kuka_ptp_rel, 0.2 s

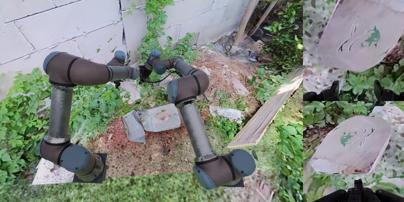R joints 110 -19 46 -115 -62 87, 706 145 13, -19 43 -88, 92 39 -1, 0. L joints 69 -47 91 -122 -78 -129, 642 340 49, -12 28 -95, -95 -31 3, 65. Camera -194 9 1123, 54 3 -84, 3 -100 -2

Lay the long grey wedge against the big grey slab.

R: PTP_REL {A1 0.40, A2 1.56, A3 -0.84, A4 -0.93, A5 0.01, A6 0.45}
L: PTP_REL {A1 -0.02, A2 1.61, A3 0.17, A4 -1.79, A5 -0.01, A6 -0.02}
L: GRIP(65.0)
